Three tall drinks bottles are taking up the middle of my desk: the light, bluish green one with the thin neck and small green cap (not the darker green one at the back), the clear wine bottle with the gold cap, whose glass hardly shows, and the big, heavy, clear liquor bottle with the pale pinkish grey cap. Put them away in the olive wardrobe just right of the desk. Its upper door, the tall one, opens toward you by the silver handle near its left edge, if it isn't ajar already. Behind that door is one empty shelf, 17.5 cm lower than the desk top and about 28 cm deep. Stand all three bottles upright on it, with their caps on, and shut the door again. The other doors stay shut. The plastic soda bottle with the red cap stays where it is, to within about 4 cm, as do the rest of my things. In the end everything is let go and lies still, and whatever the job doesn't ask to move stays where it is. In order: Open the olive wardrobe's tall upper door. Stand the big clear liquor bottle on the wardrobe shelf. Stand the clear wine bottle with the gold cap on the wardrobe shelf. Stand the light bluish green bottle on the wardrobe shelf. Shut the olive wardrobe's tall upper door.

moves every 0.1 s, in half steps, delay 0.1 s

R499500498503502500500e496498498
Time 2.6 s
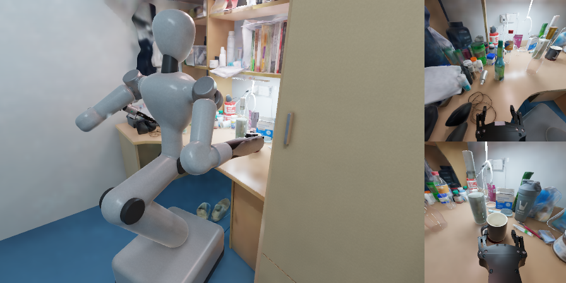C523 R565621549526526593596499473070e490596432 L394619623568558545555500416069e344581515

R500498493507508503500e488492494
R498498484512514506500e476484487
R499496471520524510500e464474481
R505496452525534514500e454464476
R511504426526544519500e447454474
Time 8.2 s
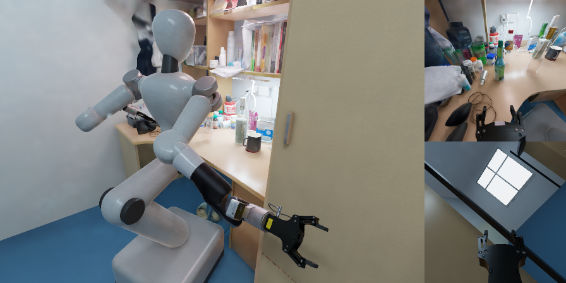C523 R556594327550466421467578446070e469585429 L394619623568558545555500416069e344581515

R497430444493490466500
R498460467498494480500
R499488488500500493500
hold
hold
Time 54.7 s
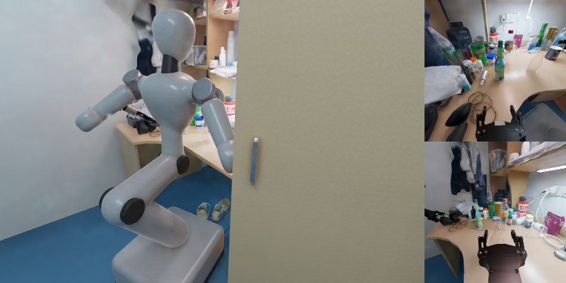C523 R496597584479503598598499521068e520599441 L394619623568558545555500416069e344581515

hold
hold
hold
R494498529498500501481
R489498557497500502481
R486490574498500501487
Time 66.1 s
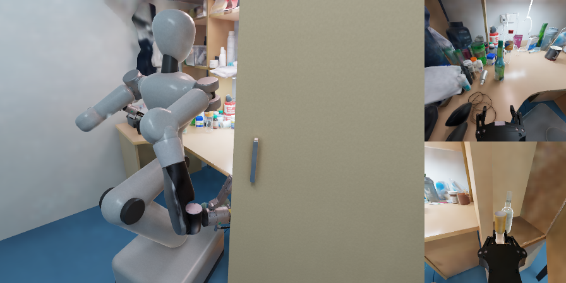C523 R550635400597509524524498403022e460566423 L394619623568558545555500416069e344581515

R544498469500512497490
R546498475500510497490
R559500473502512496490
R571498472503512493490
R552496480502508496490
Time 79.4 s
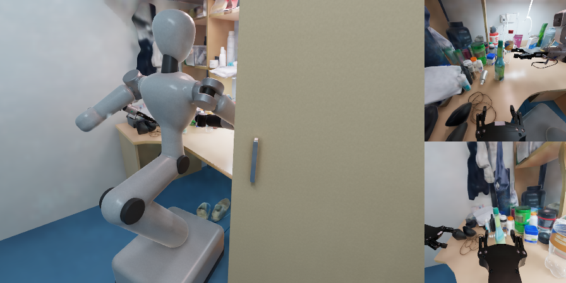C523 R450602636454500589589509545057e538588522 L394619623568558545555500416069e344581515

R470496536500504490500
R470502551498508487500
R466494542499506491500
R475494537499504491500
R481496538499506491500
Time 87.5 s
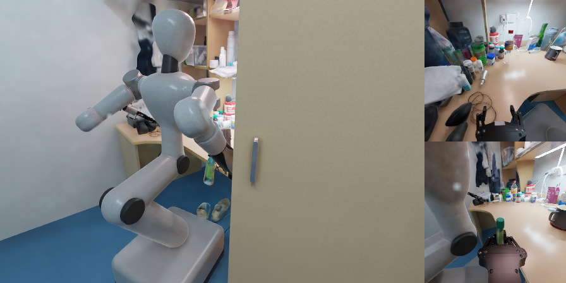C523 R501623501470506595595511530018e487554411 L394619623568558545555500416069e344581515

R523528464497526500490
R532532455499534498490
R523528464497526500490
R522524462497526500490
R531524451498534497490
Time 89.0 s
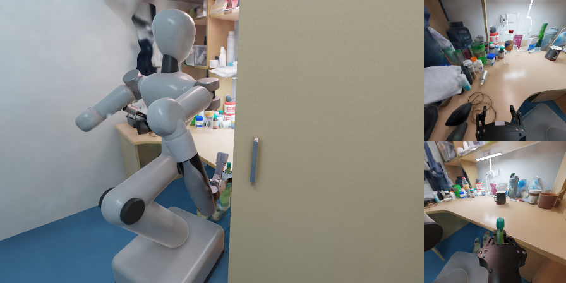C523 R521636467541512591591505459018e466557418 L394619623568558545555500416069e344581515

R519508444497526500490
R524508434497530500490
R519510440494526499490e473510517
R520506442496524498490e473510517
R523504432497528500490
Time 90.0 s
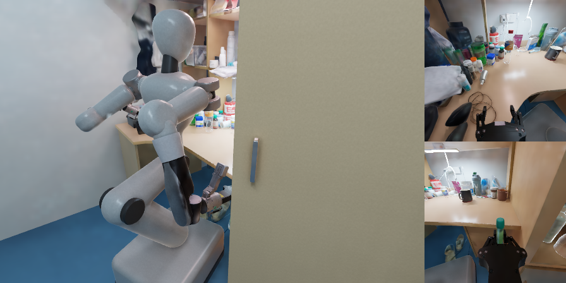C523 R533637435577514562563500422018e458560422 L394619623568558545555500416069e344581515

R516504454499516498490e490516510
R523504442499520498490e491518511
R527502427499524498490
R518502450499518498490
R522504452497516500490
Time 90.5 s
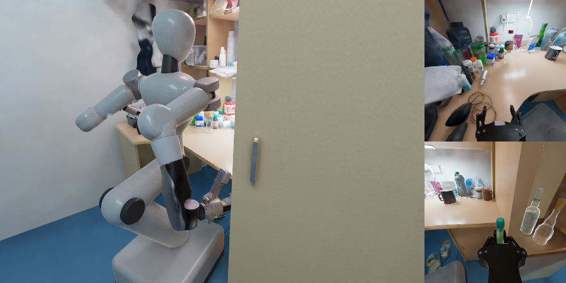C523 R538638422586514549549498413018e458563424 L394619623568558545555500416069e344581515

R530504442499520498490
R536502430499522498490
R525504453499516498490
R530502456499514498490
R540504449500516497490
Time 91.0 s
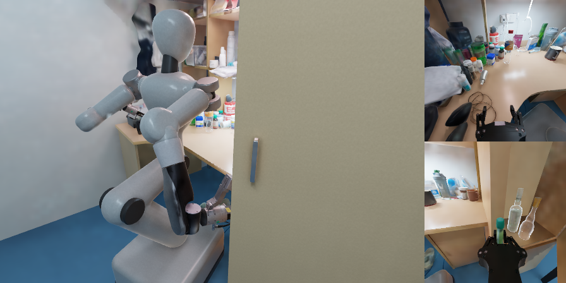C523 R545638408593513534535497406018e460566423 L394619623568558545555500416069e344581515

R550502442500518497490
R537504462502514499490
R542502470500512497490
R556504468500514497490
R569504466502514496490
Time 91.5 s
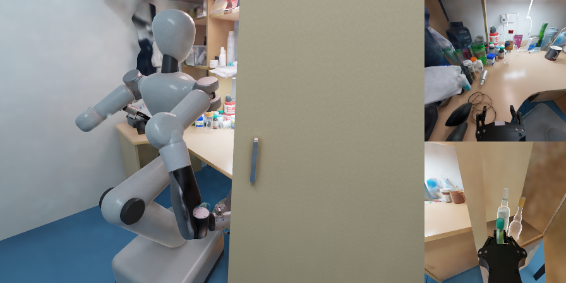C523 R557639397597511521522497402018e465569422 L394619623568558545555500416069e344581515

R548504478502508499490e517522500
R551502488502506499490e520520500
R562502487502508496490
R575504495502506496490
R555504498
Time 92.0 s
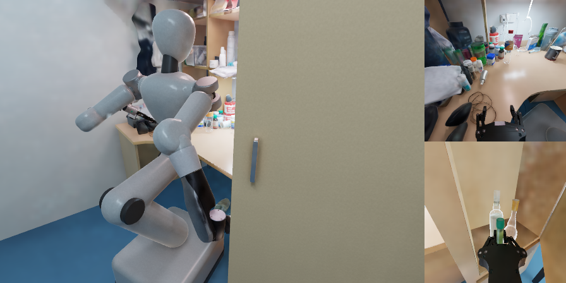C523 R572640393599508515515498401018e472573420 L394619623568558545555500416069e344581515

R551504510502500499490
R556506514502502499490
R561504523503500498490
R543504519
R532508517
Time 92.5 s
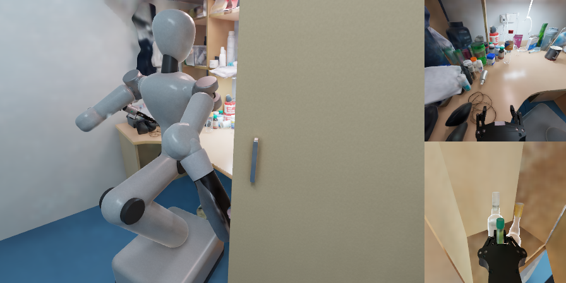C523 R584640397599506514514499401018e479576419 L394619623568558545555500416069e344581515

R526512516501498502490
R523510515
R518508512e506518508
R513508508e501518509
R507508500
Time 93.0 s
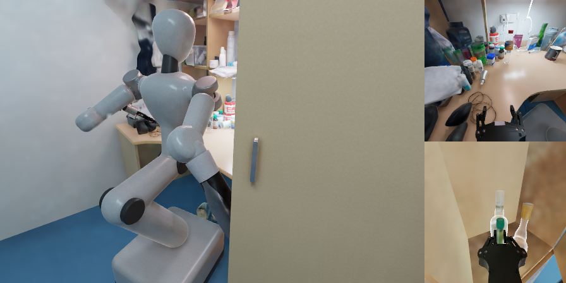C523 R590642400599507516516500401018e482579420 L394619623568558545555500416069e344581515

R502514499
R501516502
R501516502
R501512502
R500506500
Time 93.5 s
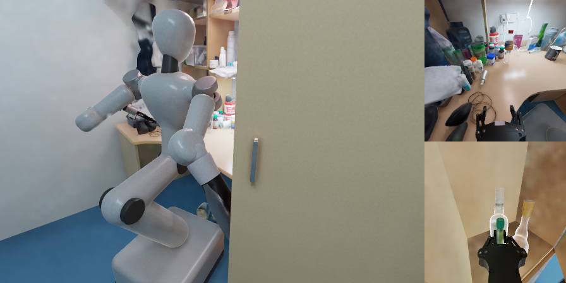C523 R590645400599507515515500401018e483581421 L394619623568558545555500416069e344581515

hold
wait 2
R500502500500498500521
R500502500500498500521
R502500499500500500518
R500500500500500500505
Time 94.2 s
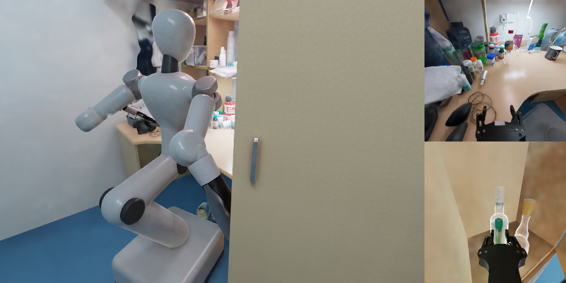C523 R590645400599507516516500401037e484582422 L394619623568558545555500416069e344581515

hold
hold
hold
R477502492500500503532
R457504484499500506532
R437506474496502508522
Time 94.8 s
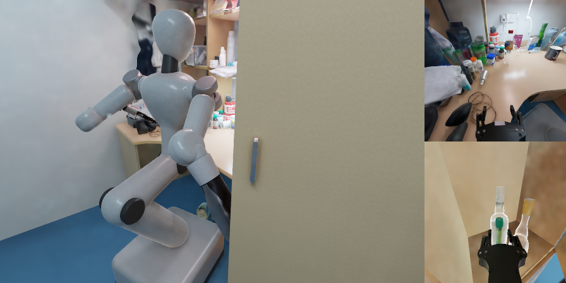C523 R586646399598508516516500401063e481581421 L394619623568558545555500416069e344581515

R431504473497502510506
R437504476499502508500
R437506476499502508500
R432508477497502510500
R427508473498502511500
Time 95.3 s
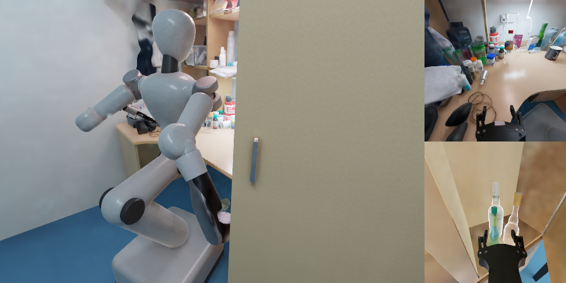C523 R570647393598516514514499401068e473576421 L394619623568558545555500416069e344581515

R455504485499502506500
R454506484499502508500
R441510486500500510500
R426512479499502513500
R454508486499502508500
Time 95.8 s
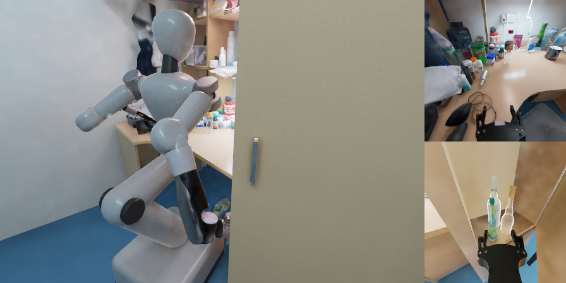C523 R556648389596523513514499401068e467572422 L394619623568558545555500416069e344581515

R451508490500500510500
R439510494503500510500
R423512489502502513500
R451508493501502509500e494478495
R451508493500500510500e495476493
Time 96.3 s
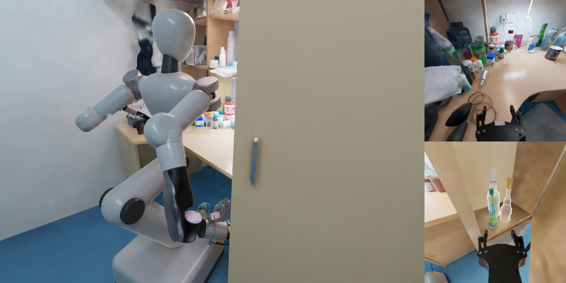C523 R542650386595530512512501401068e462568423 L394619623568558545555500416069e344581515

R440512499499498513500
R424512493500500514500
R450508496501500509500
R453508492501502509500
R440510491502500513500
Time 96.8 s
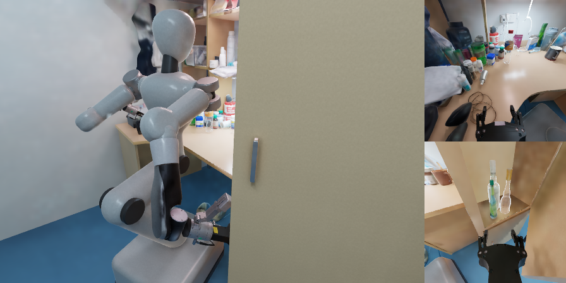C523 R530652386591538514514502401068e459564423 L394619623568558545555500416069e344581515

R421510485502502516500e493480497
R452506488501502509500e503484493
R456506483501500512500
R449504473498502514500
R433504462497506517500
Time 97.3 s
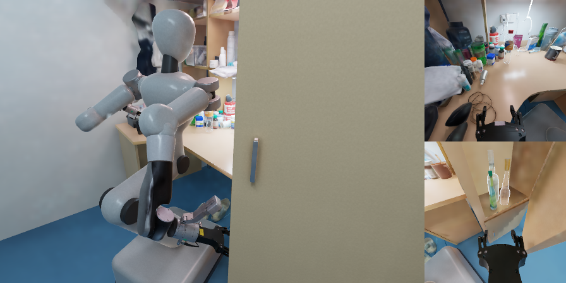C523 R516654381587548512512504401068e459562423 L394619623568558545555500416069e344581515

R442502450496508515500
R456500438495512513500
R466500438494512512500
R494502447495508506500
R519504454495506503500
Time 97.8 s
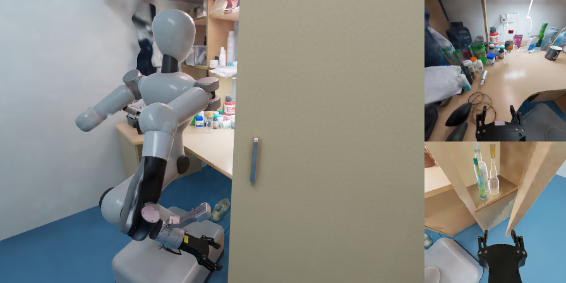C523 R505654367582557503503500400068e460562422 L394619623568558545555500416069e344581515

R530506466497504502500
R523504471498504501500
R515502480
R516504491499502498500
R518504494e516496491
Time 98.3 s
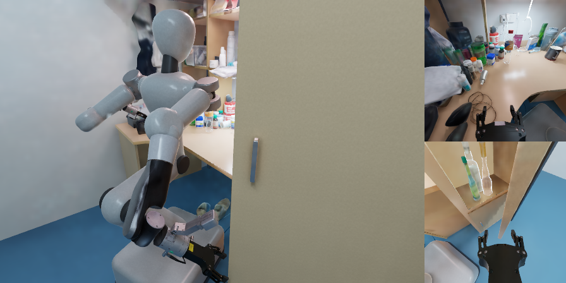C523 R510654361581558499500498400068e464565420 L394619623568558545555500416069e344581515

R519504499e516496491
R514506500
R513504498
R515504497
R513504498
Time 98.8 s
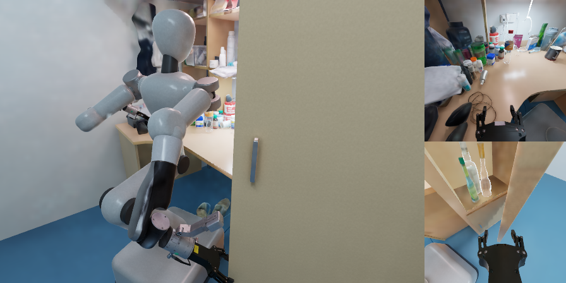C523 R514655360582558499500498400068e467565419 L394619623568558545555500416069e344581515

R507504500
hold
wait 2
R504504509500498500500
R507506520502496499500
R509502523
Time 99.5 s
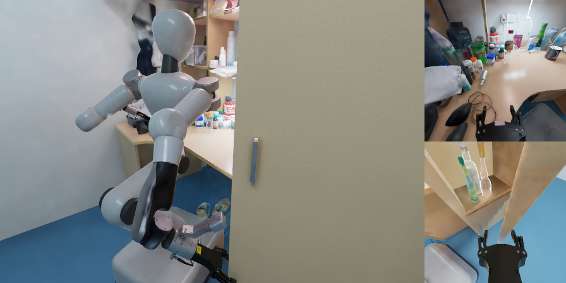C523 R516656362582557500501499400068e467565419 L394619623568558545555500416069e344581515

R506502518502496499500
R504500519503496498500
R506504523502496496500
R510504532504494495500
R514506537505494497500
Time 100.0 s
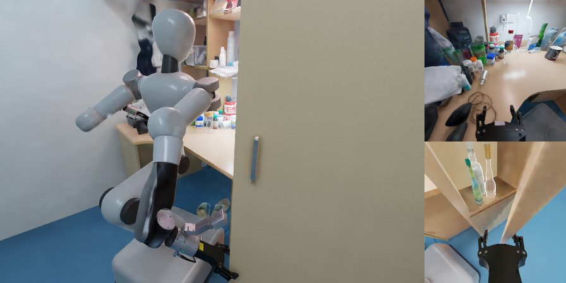C523 R517656366583555504504500400069e466564419 L394619623568558545555500416069e344581515

R515508546505492497500
R516508550507492495500
R520508555507492495500
R522508558507490495500
R528508566508488494500
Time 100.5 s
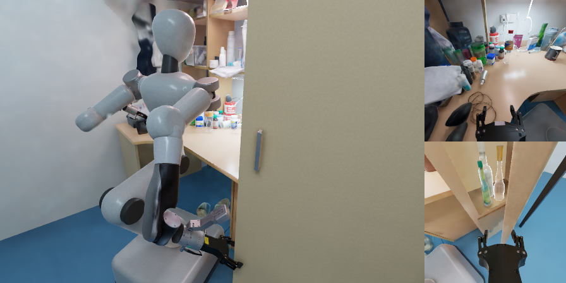C523 R522659379585552512511505401069e466563419 L394619623568558545555500416069e344581515

R532508568508488494500
R521504547507492495500
R524504544505492497500
R533506553505492494500e516496491
R532504551507492495500
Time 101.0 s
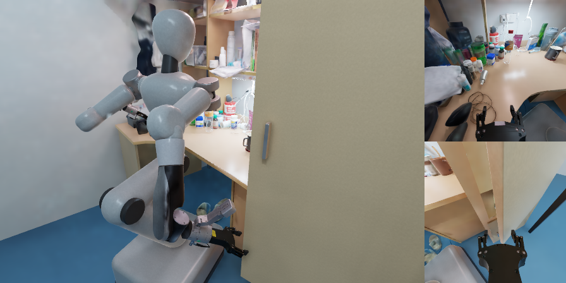C523 R529660392586547521519510402069e467562419 L394619623568558545555500416069e344581515

R532506551506492498500
R539504555507490495500
R539502555507490495500
R542504556507490495500
R544504552507490495500
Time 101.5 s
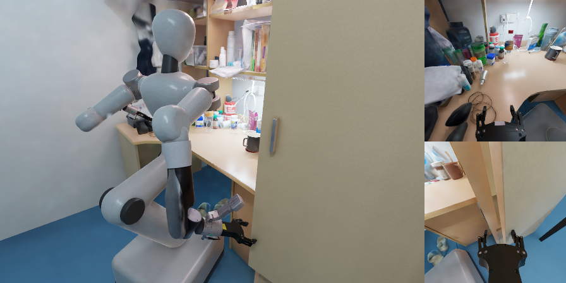C523 R538662405585544530526514404069e471563417 L394619623568558545555500416069e344581515

R535502539504494495500
R532502534502494496500e501508502
R528502532503494498500e500508503
R531498527505498497500
R516498516
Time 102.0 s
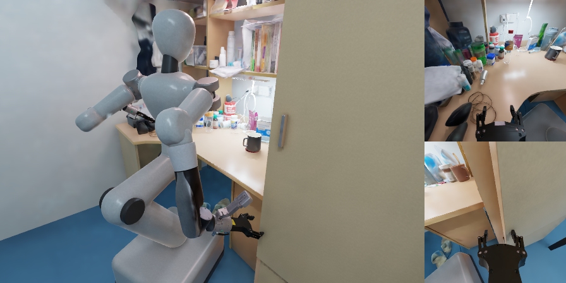C523 R546663413584540535531516406069e473564417 L394619623568558545555500416069e344581515

R515498514502498499500
R517500513502496499500
R516500516
R514500512
R510498510
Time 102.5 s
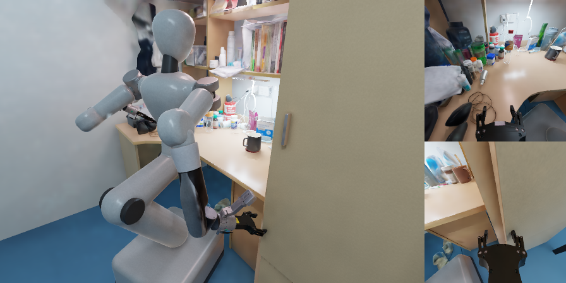C523 R549663416584539537533517407069e474565416 L394619623568558545555500416069e344581515

R510500510502498499500e493508505
R509500509e493510505
R513498508
R507498507
R503498505
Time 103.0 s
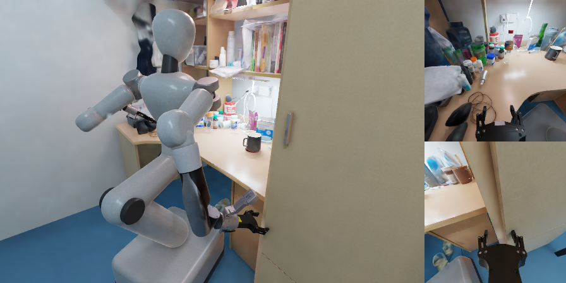C523 R551663418584539538534517407069e473565417 L394619623568558545555500416069e344581515

hold
hold
R482482496502508496500
R461466491504518495500
R442454480502526496500
R433448479500530497500
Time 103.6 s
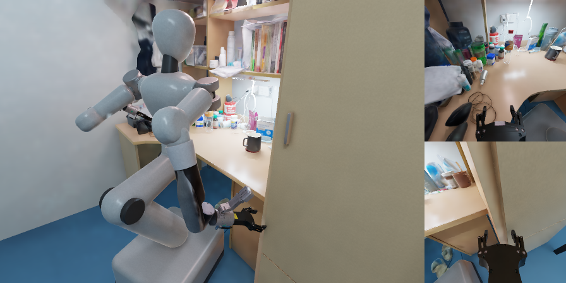C523 R546657417589536530525518405069e468562418 L394619623568558545555500416069e344581515

R457466484499518498500
R481488494
hold
hold
hold
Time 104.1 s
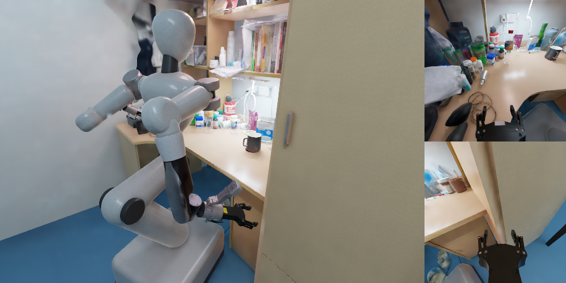C523 R540653415591535522517518403069e462556420 L394619623568558545555500416069e344581515

hold
hold
hold
hold
hold
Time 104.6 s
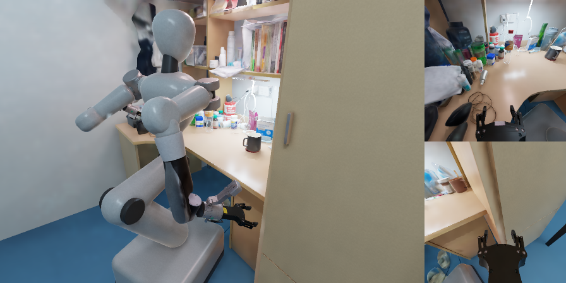C523 R540653415591535522517517403069e462556420 L394619623568558545555500416069e344581515

hold
hold
hold
hold
hold
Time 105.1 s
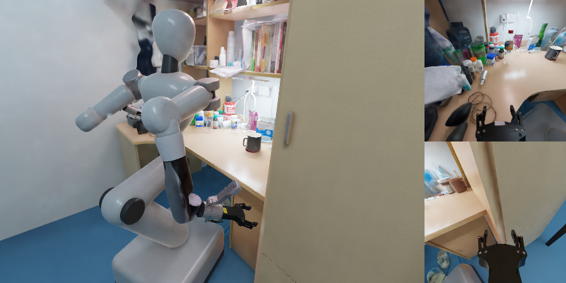C523 R540653415591535522517517403069e462556420 L394619623568558545555500416069e344581515

done
